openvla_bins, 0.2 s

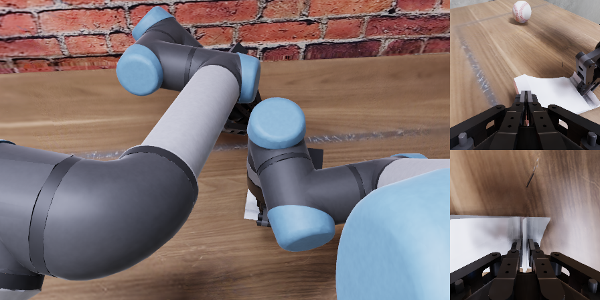R 75 105 922, 2 49 87, -15 86 -48, 8. L 75 -34 968, 72 66 22, -45 69 -56, 1. Camera 799, 0 -64 -77

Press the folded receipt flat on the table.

128 128 128 128 128 128 0 129 130 132 128 128 128 0
